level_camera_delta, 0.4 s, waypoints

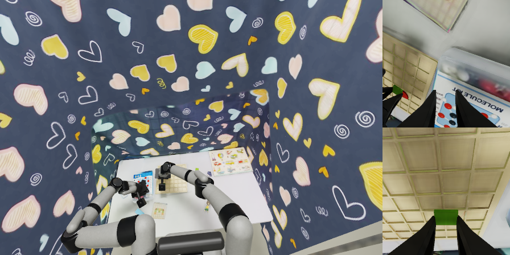R -202 1129 578, -2 96 29, -100 -2 -2, 23. L -298 1085 446, 33 93 17, -85 37 -36, 21. Camera 1164, -1 74 68, 100 1 0

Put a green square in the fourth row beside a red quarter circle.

R488503495500495501496 L500500500500500500501
